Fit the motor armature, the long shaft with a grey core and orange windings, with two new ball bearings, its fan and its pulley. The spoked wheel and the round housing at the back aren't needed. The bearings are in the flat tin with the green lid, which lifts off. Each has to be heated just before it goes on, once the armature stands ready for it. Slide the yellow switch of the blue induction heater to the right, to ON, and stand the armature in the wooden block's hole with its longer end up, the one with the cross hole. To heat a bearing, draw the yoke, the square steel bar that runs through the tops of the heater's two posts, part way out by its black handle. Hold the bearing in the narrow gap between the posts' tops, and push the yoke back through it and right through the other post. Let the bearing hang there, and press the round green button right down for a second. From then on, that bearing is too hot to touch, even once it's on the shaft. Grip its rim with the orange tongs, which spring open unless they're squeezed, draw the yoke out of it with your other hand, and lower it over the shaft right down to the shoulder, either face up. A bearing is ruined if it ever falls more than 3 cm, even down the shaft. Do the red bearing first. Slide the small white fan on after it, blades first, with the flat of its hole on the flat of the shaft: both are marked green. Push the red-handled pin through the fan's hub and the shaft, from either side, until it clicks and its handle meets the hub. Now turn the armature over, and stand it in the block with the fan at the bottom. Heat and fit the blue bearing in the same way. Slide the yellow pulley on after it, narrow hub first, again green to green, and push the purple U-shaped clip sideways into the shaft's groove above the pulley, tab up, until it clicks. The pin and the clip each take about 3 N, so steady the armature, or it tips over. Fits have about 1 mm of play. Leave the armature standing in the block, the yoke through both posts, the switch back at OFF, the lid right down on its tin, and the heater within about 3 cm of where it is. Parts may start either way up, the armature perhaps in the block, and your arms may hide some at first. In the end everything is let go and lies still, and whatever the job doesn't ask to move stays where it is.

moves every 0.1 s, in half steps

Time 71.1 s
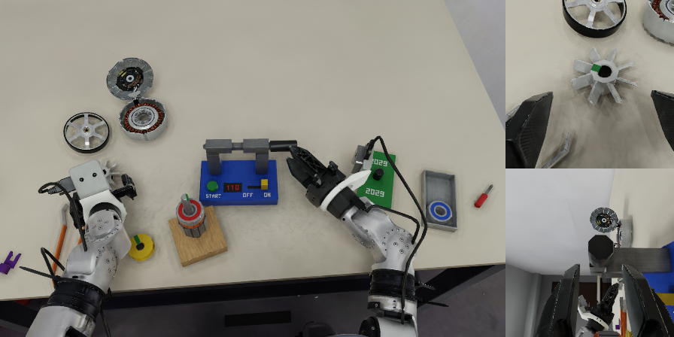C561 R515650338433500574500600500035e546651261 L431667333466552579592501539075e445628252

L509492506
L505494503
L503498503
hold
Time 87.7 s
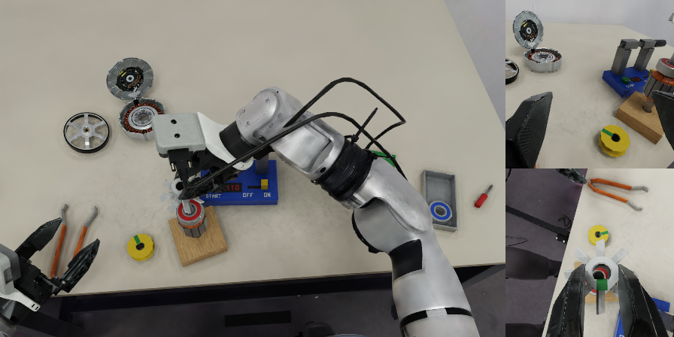C561 R474627308429567479472500596025e540608291 L437643301552509585585483450076e431611230

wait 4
R502504499
R504508499
R504512499
R502514501
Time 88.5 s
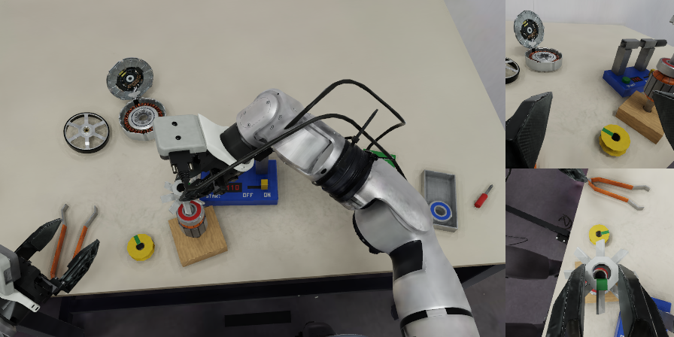C561 R474628308429567479472500596025e540609291 L436643301551509585585482451076e431611230

R502520501
R502524501
R501532498
R501538498
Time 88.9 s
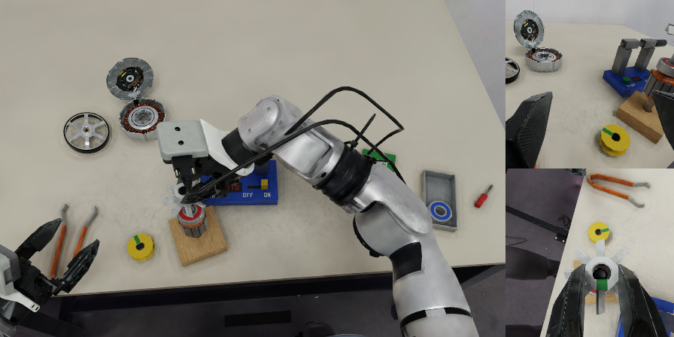C561 R474632308428566479472500596025e541611291 L436643301551509585585482451076e431611230

R501542498
R499542498
R499540498
R501536498
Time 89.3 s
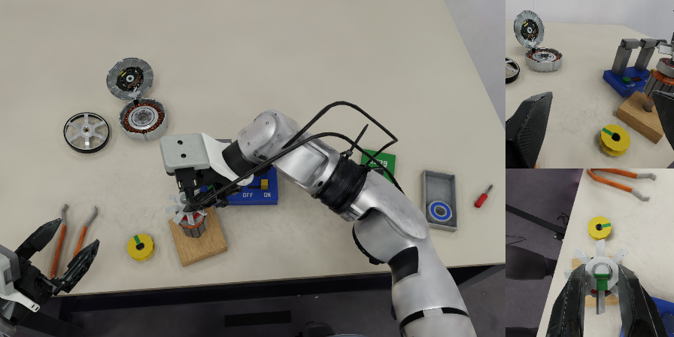C561 R474638308428567479472500596025e541615290 L436643301551509585585482451076e431611230

R500524500
R501514498
R502508499
R502508499
